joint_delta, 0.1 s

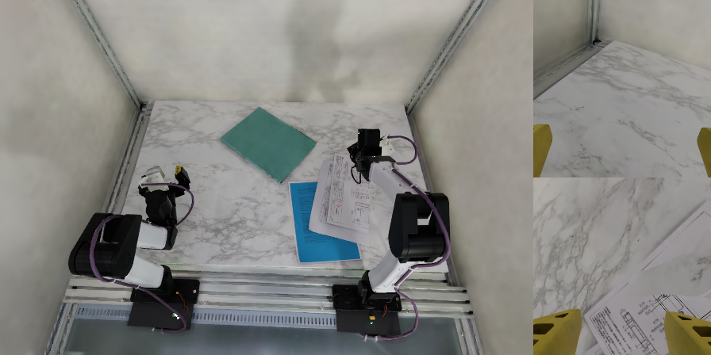R joints 4 102 64 -13 15 56, 456 -326 93, 62 -23 -75, -70 -58 -41, 54. L joints 0 89 9 70 -19 -12, 350 351 112, 94 30 -16, 33 -93 16, 93. Camera -87 -11 920, 47 2 -88, 4 -100 -1

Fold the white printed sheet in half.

R478575629346485647497
